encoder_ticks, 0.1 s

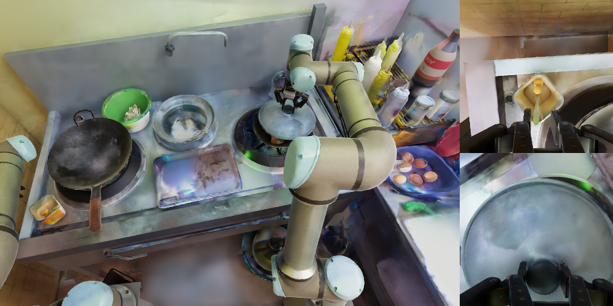R joints 81 -67 76 -99 -90 18, 663 -345 232, -1 0 -100, 44 90 0, 41. L joints 114 -90 106 -106 -90 113, 380 686 222, 0 0 -100, 100 3 0, 26. Camera -121 -46 1085, 56 -3 -83, -9 -100 -2
2965,1286,2918,916,1019,2250,41,3345,1026,3255,837,1022,3334,26

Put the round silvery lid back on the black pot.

2989,1336,2911,871,1019,2274,31,3345,1026,3255,837,1022,3334,26
